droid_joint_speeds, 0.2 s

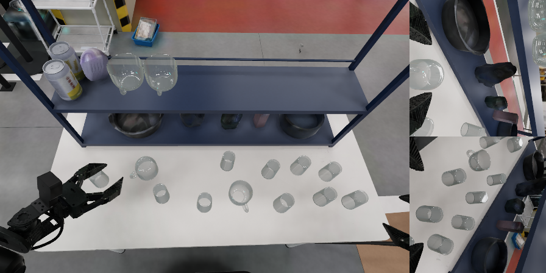R joints 53 -40 -61 -116 -30 20 69, 281 -479 223, 58 52 -63, 67 -74 1, 95. L joints 32 55 12 -122 41 14 -19, 426 256 150, 71 -56 -42, -62 -78 0, 68. Camera 148 16 849, 49 -5 -87, -3 -100 3

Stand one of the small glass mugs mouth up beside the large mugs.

[0.00, 0.00, 0.00, 0.00, 0.00, 0.00, 0.00, 0.00, 0.12, 0.01, -0.02, 0.32, -0.15, -0.30, -0.29, 0.27]
